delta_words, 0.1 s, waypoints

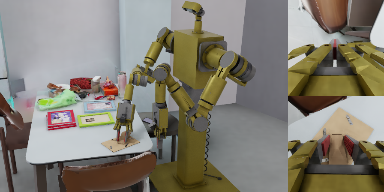R -123 838 1602, -14 85 -50, -96 0 26, 37. L 73 739 1350, 0 100 -2, -32 2 95, 0. Camera 861, 0 34 94, 100 0 0

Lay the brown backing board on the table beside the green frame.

R right 1 down 2 tipaway 0 close 17 L right 2 up 1 near 4 tipaway 0
